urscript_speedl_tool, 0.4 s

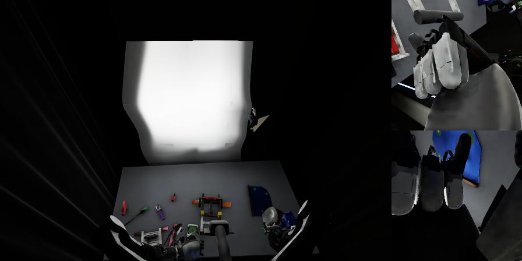R 453 1121 378, 41 91 9, 22 0 -98, 54, tips 29 115 76, 32 35 83, 25 75 10, 40 75 -2, 55 74 -17. L -41 1129 300, 3 96 26, 100 -1 -8, 65, tips 31 -120 72, 33 -29 76, 16 -73 11, 31 -72 -4, 44 -72 -18. Camera 1193, -1 71 71, 100 2 0

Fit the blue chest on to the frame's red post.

speedl(in_tool([0.000, 0.000, 0.000, 0.00, 0.00, 0.00]), a=5) # right
rq_move(119) # right
set_thumb([0.000, 0.000, 0.000]) # right
set_index([0.000, 0.000, 0.000]) # right
set_middle([0.000, 0.000, 0.000]) # right
set_ring([0.000, 0.000, 0.000]) # right
set_little([0.000, 0.000, 0.000]) # right
speedl(in_tool([0.003, 0.001, 0.018, 0.02, 0.00, 0.04]), a=5) # left
rq_move(64) # left
set_thumb([0.000, 0.000, 0.000]) # left
set_index([0.000, 0.000, 0.000]) # left
set_middle([0.000, 0.000, 0.000]) # left
set_ring([0.000, 0.000, 0.000]) # left
set_little([0.000, 0.000, 0.000]) # left
